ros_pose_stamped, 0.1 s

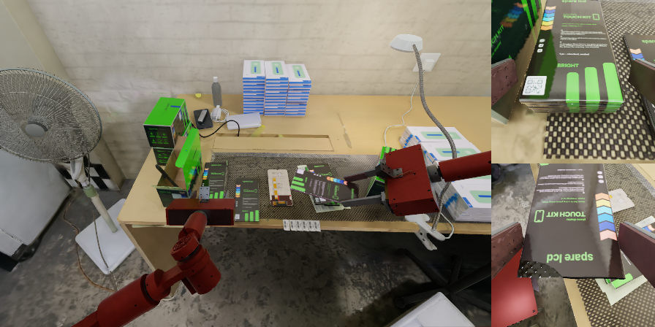R 484 -260 155, 27 72 -64, 94 -35 0, 78. L 554 112 47, 83 -1 -56, -1 -100 1, 94. Base. Head 0 45. Camera 111 1 629, 71 0 -71, 0 -100 -1
right_pose: {position: {x: 0.4836, y: -0.2595, z: 0.1552}, orientation: {x: -0.744, y: -0.517, z: -0.347, w: 0.243}}
right_gripper: {position: 0.0780}
left_pose: {position: {x: 0.5544, y: 0.1125, z: 0.0471}, orientation: {x: 0.883, y: -0.003, z: 0.469, w: 0.006}}
left_gripper: {position: 0.0935}
base: {forward: 0.0000, left: 0.0000, turn_left: 0.000}
head: {pan: 0.000, tilt: 0.785}

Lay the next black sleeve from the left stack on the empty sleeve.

right_pose: {position: {x: 0.4837, y: -0.2598, z: 0.1550}, orientation: {x: -0.745, y: -0.516, z: -0.346, w: 0.242}}
right_gripper: {position: 0.0366}
left_pose: {position: {x: 0.5543, y: 0.1124, z: 0.0471}, orientation: {x: 0.883, y: -0.003, z: 0.470, w: 0.006}}
left_gripper: {position: 0.0539}
base: {forward: 0.0000, left: 0.0001, turn_left: 0.001}
